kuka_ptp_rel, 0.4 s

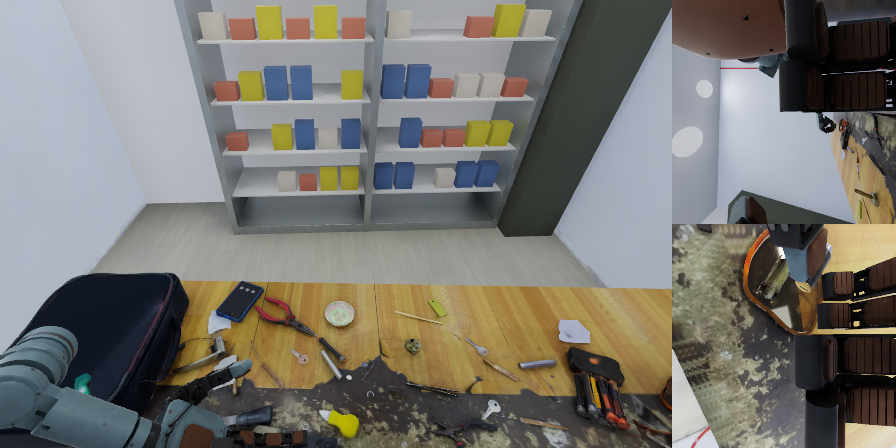R joints 117 -7 3 98 121 59 140, 349 -697 48, -8 -4 -100, -76 65 3, 11, tips -71 -81 100, -71 -105 108, -46 -109 102, -14 -81 61, 5 -92 52. L joints -133 -44 -25 119 -81 -57 26, 256 104 188, 22 -76 61, -39 -64 -66, 146, tips -81 47 121, -118 210 87, -92 222 82, -12 82 61, 8 92 53. Torso joints 136. Base. Camera 56 2 664, 79 0 -61, 0 -100 0

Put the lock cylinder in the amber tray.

R: PTP_REL {A1 0.81, A2 -3.13, A3 -1.07, A4 -6.41, A5 2.00, A6 -0.13, A7 2.11}
R: GRIP(9.9)
L: GRIP(146.7)
